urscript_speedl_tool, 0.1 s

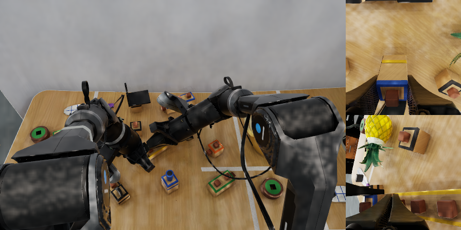R -54 602 363, -79 61 -10, 55 77 33, 2. L -84 601 335, 26 94 20, -64 1 77, 31. Camera 661, 0 80 60, 100 0 0

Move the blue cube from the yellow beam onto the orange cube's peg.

speedl(in_tool([0.000, 0.000, 0.000, 0.00, 0.00, 0.00]), a=5) # right
rq_move(247) # right
speedl(in_tool([0.000, 0.000, 0.000, 0.00, 0.00, 0.00]), a=5) # left
rq_move(207) # left
